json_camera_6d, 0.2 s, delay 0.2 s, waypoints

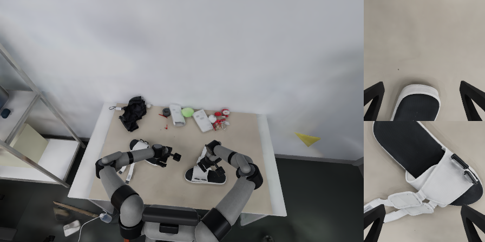R 166 278 1214, 1 57 82, -81 48 -33, 89. L -111 261 1297, 2 61 79, -28 76 -58, 89. Camera 1292, 3 -57 -82
{"right": {"position": [0.166, 0.278, 1.214], "rotation": [0.580, 0.664, -0.472, -0.815, 0.480, -0.325], "gripper": 0.089}, "left": {"position": [-0.111, 0.261, 1.297], "rotation": [0.959, 0.210, -0.190, -0.282, 0.764, -0.581], "gripper": 0.089}}

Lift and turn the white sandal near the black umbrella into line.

{"right": {"position": [0.083, 0.261, 1.237], "rotation": [0.346, 0.705, -0.619, -0.938, 0.275, -0.211], "gripper": 0.090}, "left": {"position": [-0.170, 0.239, 1.312], "rotation": [0.928, 0.316, -0.199, -0.371, 0.722, -0.584], "gripper": 0.090}}
